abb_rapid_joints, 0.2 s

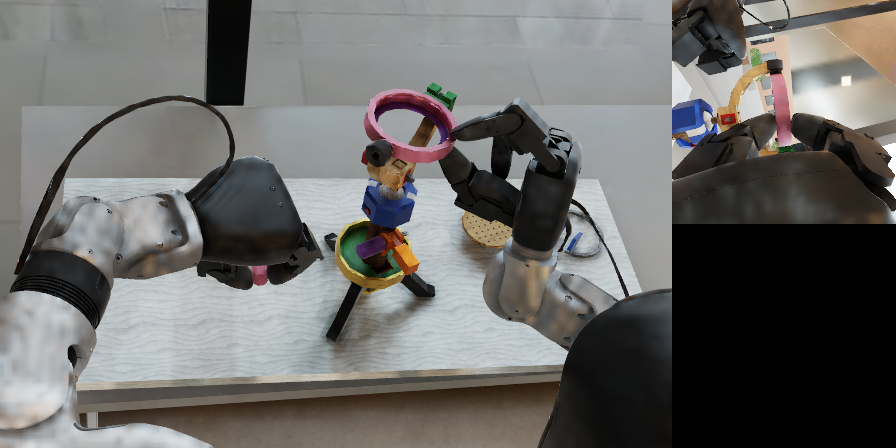R joints -45 -26 54 20 -11 -20 -77, 341 -1 287, 35 92 17, 10 -21 97, 11, tips -18 90 121, -16 109 113, -53 60 56. L joints -54 73 -60 13 32 -47 19, 302 144 149, 23 -13 -97, 12 -98 16, 11, tips 1 73 125, 0 91 128, 42 40 58. Camera -135 202 780, 61 -16 -78, -8 -99 14
T_ROB_R: MoveAbsJ [-45.1,-26.2,53.5,19.7,-10.7,-20.1,-77.2], vmax, fine, tool0;
T_ROB_R: g_MoveTo 11.1;
T_ROB_R: Set_thumb [-18.1,90.1,121.2];
T_ROB_R: Set_index [-16.2,108.9,113.3];
T_ROB_R: Set_middle [-53.4,59.9,56.5];
T_ROB_L: MoveAbsJ [-54.4,72.9,-60.4,12.6,31.6,-47.4,18.6], vmax, fine, tool0;
T_ROB_L: g_MoveTo 11.4;
T_ROB_L: Set_thumb [0.8,73.0,125.4];
T_ROB_L: Set_index [-0.1,91.0,128.3];
T_ROB_L: Set_middle [42.3,40.4,58.4];

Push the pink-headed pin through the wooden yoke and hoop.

T_ROB_R: g_MoveTo 0.0;
T_ROB_R: Set_thumb [-18.1,90.4,121.1];
T_ROB_R: Set_index [-16.3,109.4,113.4];
T_ROB_R: Set_middle [-53.3,59.9,56.4];
T_ROB_L: MoveAbsJ [-55.1,73.8,-60.0,19.9,21.1,-57.2,21.2], vmax, fine, tool0;
T_ROB_L: g_MoveTo 0.0;
T_ROB_L: Set_index [0.0,91.1,128.3];
